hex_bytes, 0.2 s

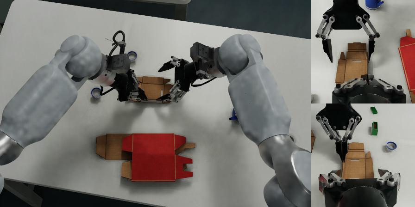R 8 1174 544, -67 74 4, 6 0 100, 90. L -29 1181 504, 50 87 -3, -7 1 -100, 2. Camera 1204, 0 92 38, 100 0 0

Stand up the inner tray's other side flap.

7DC7FE86E800800800000800800800800800800FFF
